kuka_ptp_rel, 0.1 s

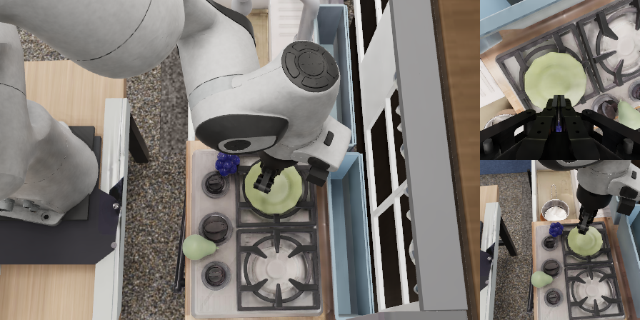R joints 9 -2 -11 -157 -14 150 -11, 368 -22 82, -10 -11 -99, -39 -91 14, 1. Camera 318 -285 1027, 0 29 -96, 100 -1 0

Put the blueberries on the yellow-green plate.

PTP_REL {A1 0.11, A2 -1.09, A3 0.13, A4 -1.54, A5 1.18, A6 0.60, A7 4.62}
GRIP(41.3)
